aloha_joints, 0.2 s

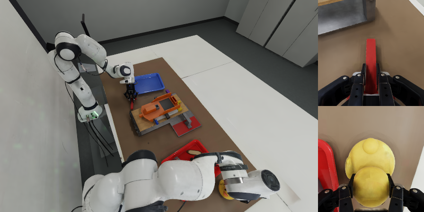R joints -8 29 -14 -93 9 121 -30, 644 -631 72, 0 1 -100, 9 -100 -1, 57. L joints 12 -4 -17 -150 -50 118 146, 347 267 25, -23 -65 -72, -94 35 -2, 20. Camera 245 -528 951, 26 55 -79, 90 -43 0
[0.204, -0.077, -0.289, -2.621, -0.873, 2.053, 2.553, 0.23, -0.138, 0.499, -0.253, -1.629, 0.154, 2.119, -0.520, 0.65]

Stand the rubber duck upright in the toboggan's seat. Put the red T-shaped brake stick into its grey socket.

[0.186, -0.311, -0.307, -2.637, -0.767, 1.976, 2.415, 0.00, -0.123, 0.432, -0.262, -1.620, 0.131, 2.046, -0.495, 0.19]
